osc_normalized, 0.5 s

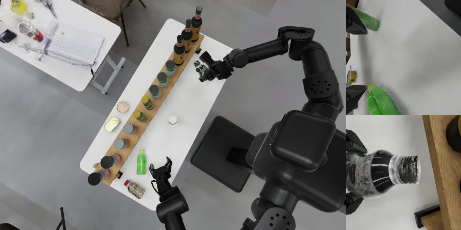R 430 -281 73, 36 -2 -93, -20 -98 -5, 70. L 397 318 104, 47 -43 -78, 57 81 -10, 90. Camera 397 176 1124, 7 -12 -99, -86 -51 0

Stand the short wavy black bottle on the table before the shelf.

[0.058, 0.095, -0.022, -0.065, -0.352, 0.050, 0.16, -0.034, 0.438, -0.005, 0.109, 0.189, 0.247, -0.69]
